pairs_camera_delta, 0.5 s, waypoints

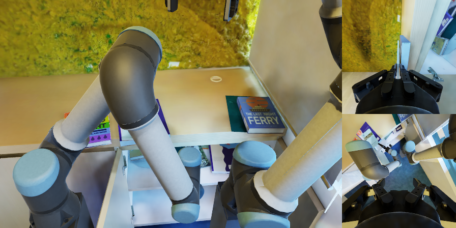R 43 -156 398, 0 79 61, 87 30 -39, 85. L -61 109 1069, -47 -54 70, 0 79 61, 8. Camera 1183, 0 -79 -61

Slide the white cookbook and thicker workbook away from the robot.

R: position x=+0 y=+0 z=+0 | L: position x=+10 y=-2 z=+5 rotation rx=+0.0 ry=-1.8 rz=-1.6 grip=+29
